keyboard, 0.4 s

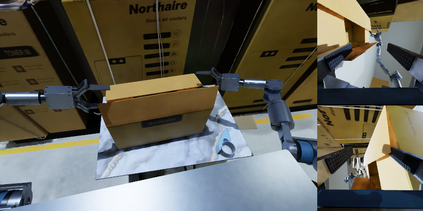R 210 576 634, -88 28 39, 26 96 -12, 93. L -202 468 416, 91 30 29, 29 -95 9, 92. Base. Head -12 52. Camera 893, 0 78 62, 100 0 0

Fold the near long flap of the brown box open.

L> d18 f1 s85 e7
